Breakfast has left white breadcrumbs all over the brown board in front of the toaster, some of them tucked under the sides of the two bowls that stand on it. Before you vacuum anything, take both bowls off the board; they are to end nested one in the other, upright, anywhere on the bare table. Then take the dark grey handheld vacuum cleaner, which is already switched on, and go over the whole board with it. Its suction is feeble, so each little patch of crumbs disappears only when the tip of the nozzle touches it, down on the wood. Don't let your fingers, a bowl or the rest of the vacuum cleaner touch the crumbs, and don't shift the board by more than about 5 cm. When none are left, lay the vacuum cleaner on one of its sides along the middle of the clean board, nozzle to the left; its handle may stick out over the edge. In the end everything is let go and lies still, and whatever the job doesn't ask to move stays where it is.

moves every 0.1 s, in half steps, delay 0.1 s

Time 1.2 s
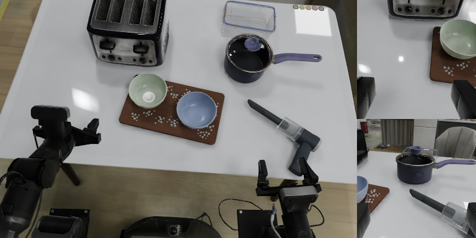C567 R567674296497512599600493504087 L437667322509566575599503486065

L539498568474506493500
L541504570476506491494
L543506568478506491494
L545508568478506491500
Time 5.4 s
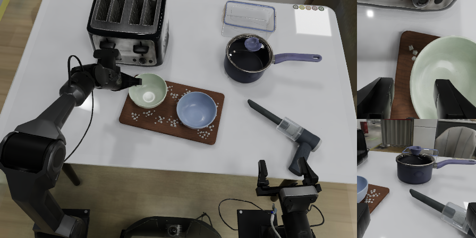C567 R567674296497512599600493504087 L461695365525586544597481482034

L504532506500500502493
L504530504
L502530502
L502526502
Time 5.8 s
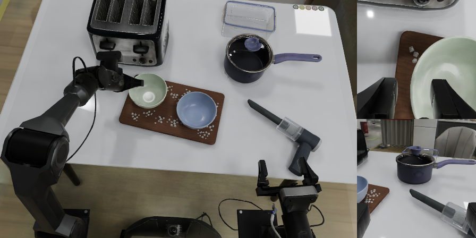C567 R567674296497512599600493504087 L462699366524586544597482482028

L502526502
L502526502
L502520500
L502516500
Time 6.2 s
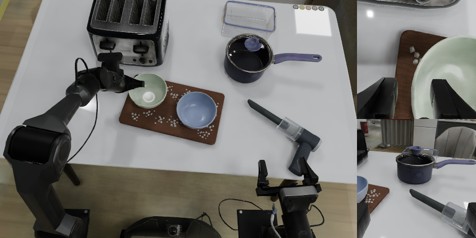C567 R567674296497512599600493504087 L462701366524586544597482482028

L500512498
L500512498
L500512498
L500512498
L500510498
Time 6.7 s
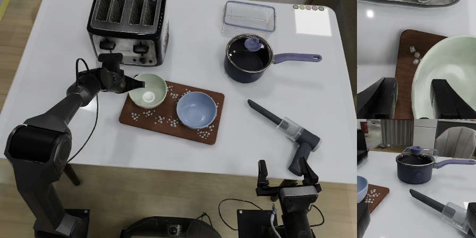C567 R567674296497512599600493504087 L462702366524586544597482482028

L500506498
hold
hold
hold
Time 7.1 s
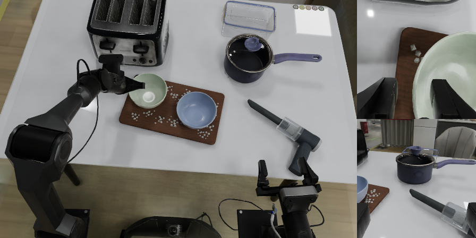C567 R567674296497512599600493504087 L462702366524587544597482482028

hold
L500500500500500500472
L500500500500500500473
L500486500500500500487
L500472500
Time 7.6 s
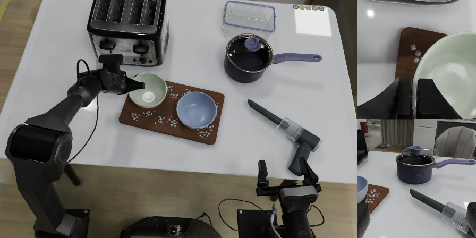C567 R567674296497512599600493504087 L462702366524587544597482482003

L500436498
L500400498
L500408502
L500438502
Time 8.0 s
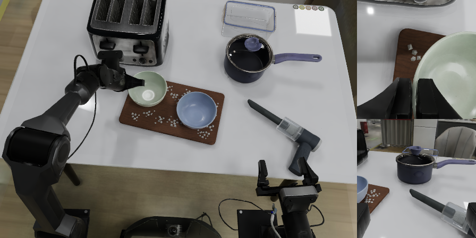C567 R567674296497512599600493504087 L462693366524587543597482482003

L498470502
L498482500
L498480502
L498480504
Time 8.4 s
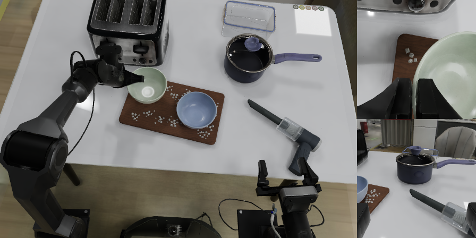C567 R567674296497512599600493504087 L462692366524587542597482482003

L498482504
L498486504
L498492502
hold
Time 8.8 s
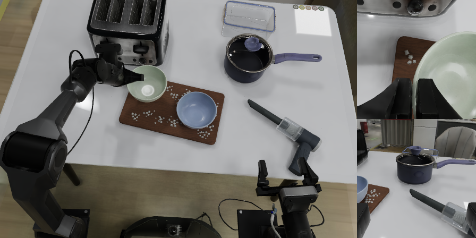C567 R567674296497512599600493504087 L462690366524587544597482482003

hold
hold
L472506493500494500498
L443512487502490498498
L421520480502484498498
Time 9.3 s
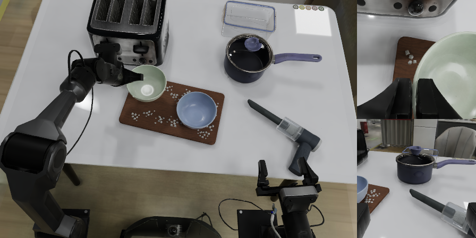C567 R567674296497512599600493504087 L459690365523587544597482484003

L413526476502484498498
L415526474500484500498
L417526472498484500498
L443522481498488500498
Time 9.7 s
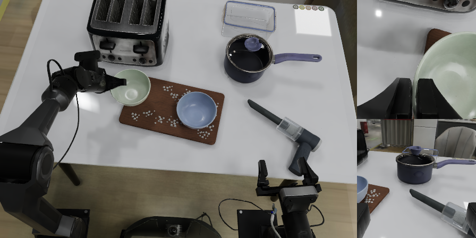C567 R567674296497512599600493504087 L445692361519586546598482492003

L443522481498488500498
L435522475498488498498
L420524470496484498498
L443522477498488498498
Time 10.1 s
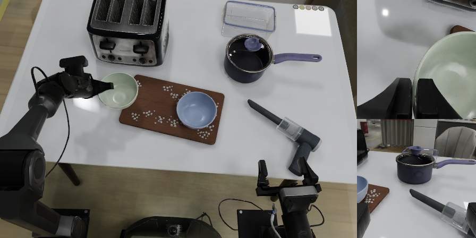C567 R567674296497512599600493504087 L435693357517587547598482499003

L443522477498488498498
L435522473496488498498
L422524468494486498498
L416528466494484498498
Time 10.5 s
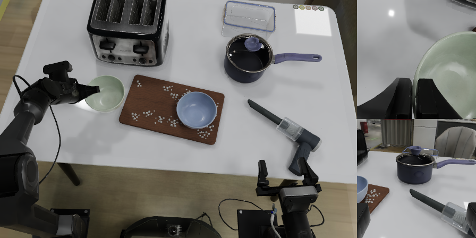C567 R567674296497512599600493504087 L424694354513586549598482506003

L420532462494484498498
L434532465494486496498
L450550470494488496498
L459566474492490494498
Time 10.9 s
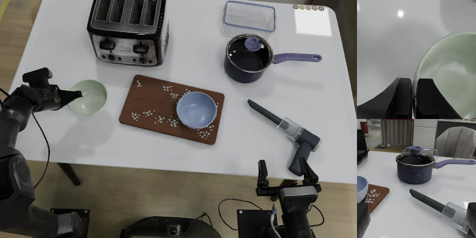C567 R567674296497512599600493504087 L413696350509586550597482514003

L479576479492494494498
L495580482490498494498
L505568484490500494498
L509558486490500494498
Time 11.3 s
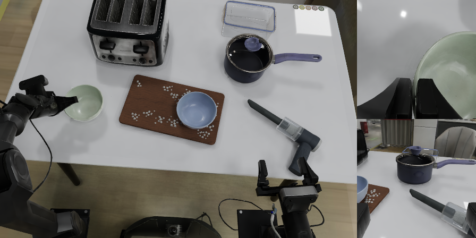C567 R567674296497512599600493504087 L410703348508587549597482515003

L509546486492500494498
L509540486492500494498
L509536484492500494524
L509534484490500494524
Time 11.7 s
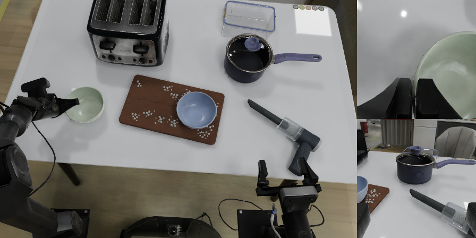C567 R567674296497512599600493504087 L410705349508586550597482515010

L509534484490500494516
L509534484490500494500
L509534484490500494500
L507528486492500494500
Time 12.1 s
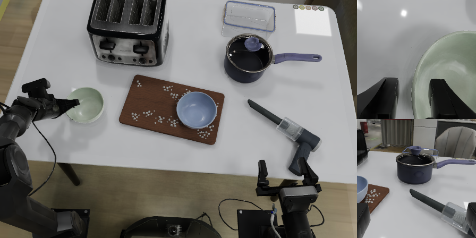C567 R567674296497512599600493504087 L410707348509587548597482516025

L506516490494500496500
L504480494
L502448494498504500500
L498424500502502500510
